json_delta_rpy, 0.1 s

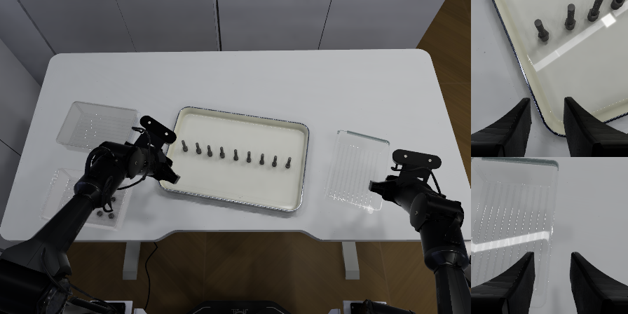R 279 -356 121, 56 -12 -82, -21 -98 0, 29. L 344 182 96, 39 -12 -91, -54 -83 -12, 27. Camera -14 -14 869, 44 2 -90, 1 -100 -2

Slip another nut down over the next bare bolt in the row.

{"right": {"grip": 0.30}, "left": {"position": {"x": -8.2, "y": 18.7, "z": 0.8}, "rotation": {"roll": 0.3, "pitch": -1.0, "yaw": -2.7}, "grip": 0.28}}
